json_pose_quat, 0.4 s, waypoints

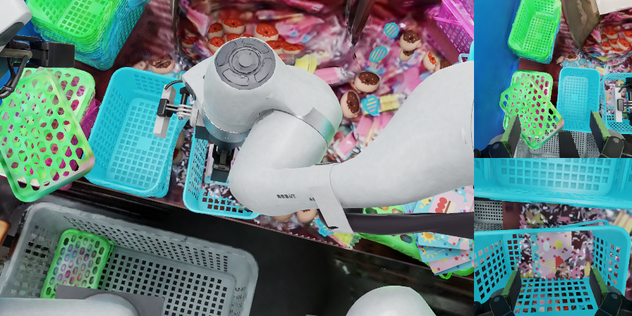R 345 55 100, 2 11 -99, 100 -2 2, 88. L 350 292 389, 47 1 -88, 0 -100 -1, 87. Camera 68 -4 954, 29 3 -96, 12 -99 0
{"right": {"position": [0.345, 0.055, 0.100], "rotation": [0.034, -0.714, -0.698, -0.046], "gripper": 0.088}, "left": {"position": [0.350, 0.292, 0.389], "rotation": [0.006, -0.970, 0.002, -0.244], "gripper": 0.087}}

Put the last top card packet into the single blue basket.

{"right": {"position": [0.322, -0.008, 0.150], "rotation": [0.034, -0.648, -0.760, -0.028]}, "left": {"gripper": 0.088}}
